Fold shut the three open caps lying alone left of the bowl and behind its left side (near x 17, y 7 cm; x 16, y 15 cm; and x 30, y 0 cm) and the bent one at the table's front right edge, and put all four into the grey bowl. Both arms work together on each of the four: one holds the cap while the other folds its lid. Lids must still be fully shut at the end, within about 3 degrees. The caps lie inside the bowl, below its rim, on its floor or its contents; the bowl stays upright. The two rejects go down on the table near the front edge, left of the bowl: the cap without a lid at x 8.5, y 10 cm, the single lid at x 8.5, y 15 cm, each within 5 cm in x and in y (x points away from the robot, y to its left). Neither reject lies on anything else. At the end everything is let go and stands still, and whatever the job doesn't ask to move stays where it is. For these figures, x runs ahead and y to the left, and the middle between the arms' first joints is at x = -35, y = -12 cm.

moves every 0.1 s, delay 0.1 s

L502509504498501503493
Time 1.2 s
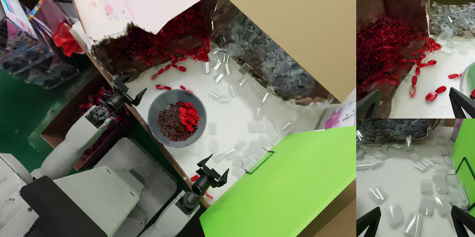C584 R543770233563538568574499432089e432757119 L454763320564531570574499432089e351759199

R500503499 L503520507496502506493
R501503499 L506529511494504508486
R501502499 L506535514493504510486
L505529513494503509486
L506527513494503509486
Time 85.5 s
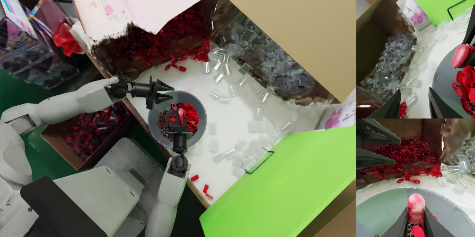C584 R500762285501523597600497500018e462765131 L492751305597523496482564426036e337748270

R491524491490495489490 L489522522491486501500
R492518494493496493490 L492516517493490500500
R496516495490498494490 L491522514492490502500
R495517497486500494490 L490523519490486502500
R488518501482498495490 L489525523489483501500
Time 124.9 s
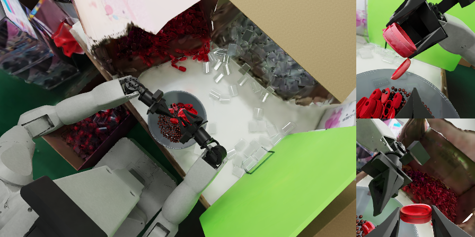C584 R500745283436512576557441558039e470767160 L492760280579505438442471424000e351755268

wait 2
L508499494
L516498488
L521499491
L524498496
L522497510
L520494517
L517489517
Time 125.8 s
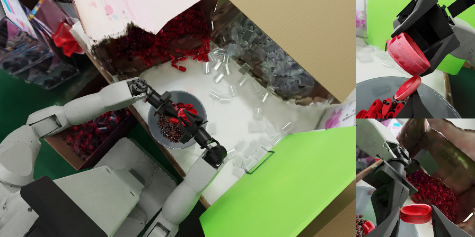C584 R500746284436512576557442558039e470767160 L500759279579505438442471424000e358757268

L515484514
L508482506
L503481500
L499484497
L498487495
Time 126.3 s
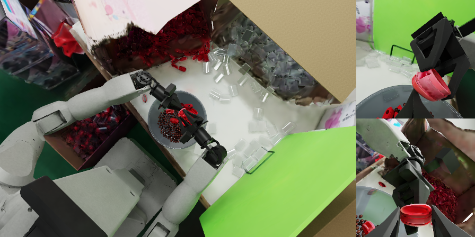C584 R500745284436511576557441558039e470767160 L504753284579506439443471424000e363756272

L498488495
R500502500 L497486494
R500503500 L498488494
R500503500 L499490494
R501503500 L502498497
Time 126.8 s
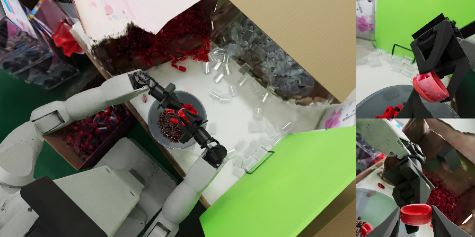C584 R499744284435511575557441557039e470767160 L504751285580508440445470422000e362756273

R501503499 L505504500
L502507507
R499498499 L499507511
R499495500 L497505509
R499496500 L495503508
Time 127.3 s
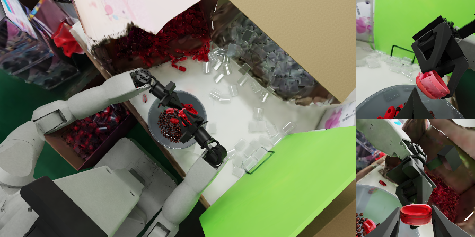C584 R500746284436513576557442558039e470767160 L504754286579505438442471424000e363756273

R499497500 L493500507
L492499507
L493500506
L493500504e497501497
L493501503e497501496
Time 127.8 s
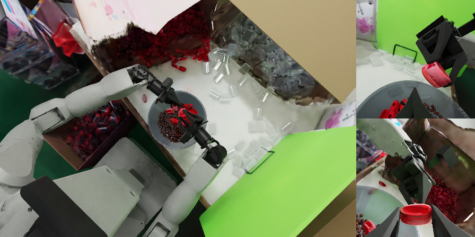C584 R500746284436512576557442558039e470767160 L501753290579505438442471424000e362755275

L494502503
L496502501
L498502499
L499502498
L499501498
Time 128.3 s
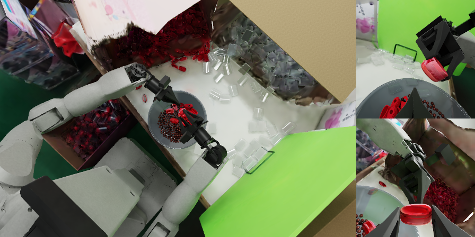C584 R500746284436512576557442558039e470767160 L499753292579505439442471424000e360755274

hold
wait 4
R495514498494502499490 L491499502502493500540
R495513499494502499490 L489499502503492500540
R491521496490502498490 L480500500503490501539
R494514497493501498490 L486503499502492501519
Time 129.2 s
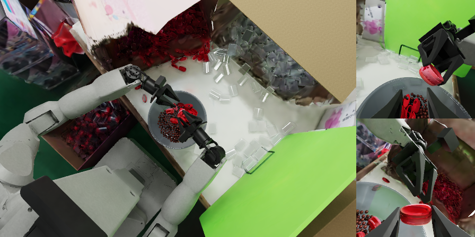C584 R499750283437518576558445561039e469767158 L496753293584507446449473418037e355755271

R491519496490502497490 L480499499502491500506
R494513497493502498490 L483500498502493500500
R490520496490503498490 L478498500503490500500
R493514498493502499490 L482500500502492500500
R495509498496501499490 L487500498501495500500
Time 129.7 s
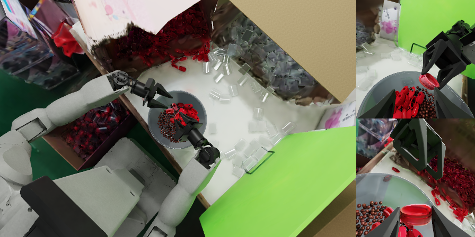C584 R496759282441532574558453566039e467767155 L487752295592509461464477410049e344754263

R494512498494502498490 L483501499501493500500
R495511498494502498490 L485499501502493500500
R491516497492502498490 L477498500502492499500
R495511497494501499490 L483503498501494500500
R494512497493501499490 L479500500501493500500
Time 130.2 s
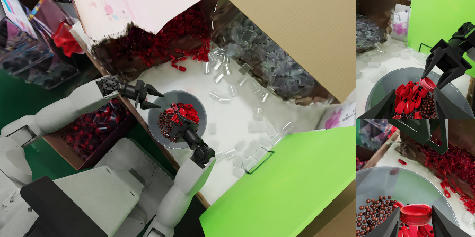C584 R493765281445542572559459569039e466767153 L479752296596509472475480405049e334753255

R492516498491503498490 L475499500501491500500
R495512498493502498490 L481496500502493499500e484497475
R491513498492502498490 L476501499501491500500e483496470
R493516498490503498490 L474500499501489500500
R490523498486504497490 L479497500501492500500
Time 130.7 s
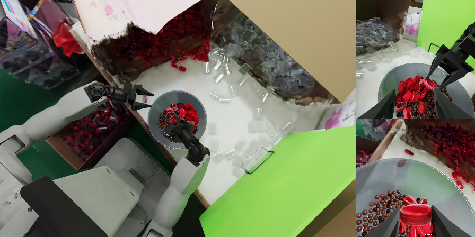C584 R490771280449553568561467572039e465767152 L469751297599510487489483402049e326750245

R487526499483505497490 L492503495
R488527500482505496490 L501501498
R490525502482505496490 L501498501
R493523506485505497490 L501498501
R495519508490504498490 L501498501
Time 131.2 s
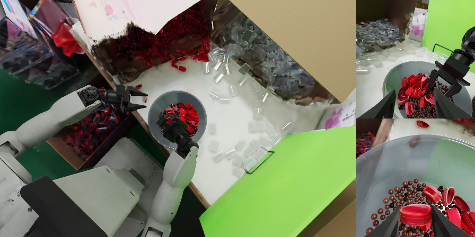C584 R484785279458575552566486574039e465767154 L465751296599510492493483402049e321748239

R495516507493502499490
R496513506496501499490
R496511506
R497509505e503500501
R497508504e504500500
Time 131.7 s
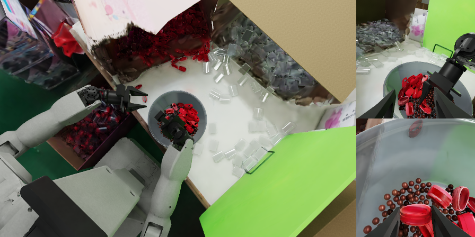C584 R482792282461580546568491572039e465767157 L465751297599510492493483402049e322748239

R498506504
R500507503
R500507504
R499506504
R499503503
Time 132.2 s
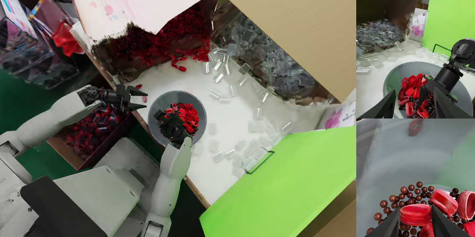C584 R481796283461580546568492572039e465767157 L465751297599510492493483402049e322748239

hold
R500500501501500500514
R500500501501500500513
R499500500500499500510
hold
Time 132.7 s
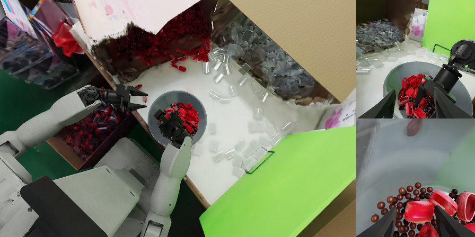C584 R481796284461580546568491572050e465767158 L465751297599510492493483402049e322748239

hold
hold
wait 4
R503490497
R505481493
R510474489500502499500
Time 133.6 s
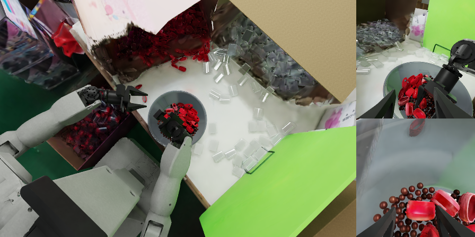C584 R480795283460580545567492573051e466767157 L465751297599510492493483402049e322748239

R516471486500504498500
R524471480500510497500
R530471476499514496500
R529477473498515497500e507499477
R524483476498512498500e507499480
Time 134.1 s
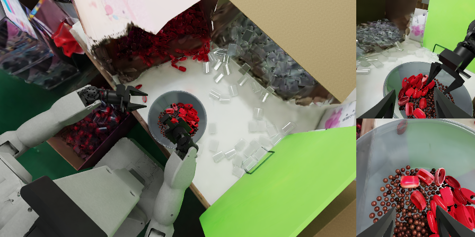C584 R492780276471581551577489563051e468767152 L465751297599510492493483402049e322748239

R521487480498510498500
R513492487499507499500
R510494490500505500500
R509495490499505500500
R510495489499505500500
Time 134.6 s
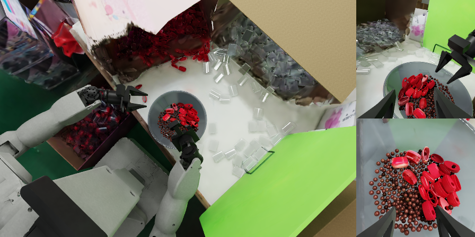C584 R500774268480583552585488552051e471767147 L465751297599510492493483402049e322748239

R509495491500505500500e493500498
R508497492500504500500e492501499
R505498494499503500500
R501497496500502501500
R504497496500503500500
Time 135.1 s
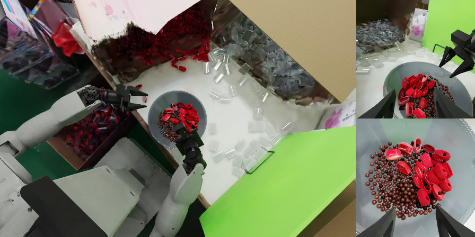C584 R505772264484583553588488546051e469767145 L465751297599510492493483402049e322748239

R505497495
R504498495499502500500
R503499497e493501502
Re491501503
hold
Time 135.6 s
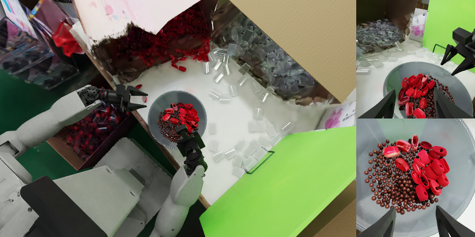C584 R508771263486584553589488543051e469767145 L465751297599510492493483402049e322748239

R496501500
R498502499
R498501499
hold
hold
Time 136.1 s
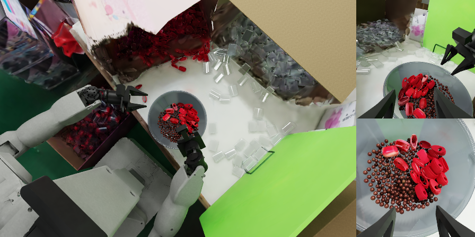C584 R507771263486584553589488543051e468767146 L465751297599510492493483402049e322748239

hold
hold
hold
hold
hold
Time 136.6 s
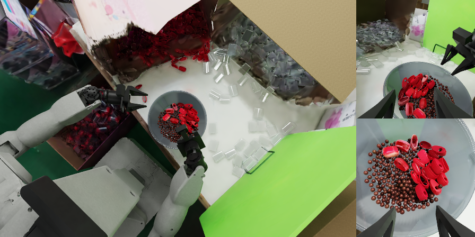C584 R507771263486584553589488543051e468767146 L465751297599510492493483402049e322748239

hold
hold
hold
hold
hold
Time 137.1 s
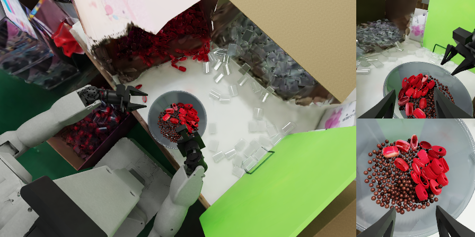C584 R507771263486584553589488543051e468767146 L465751297599510492493483402049e322748239

done
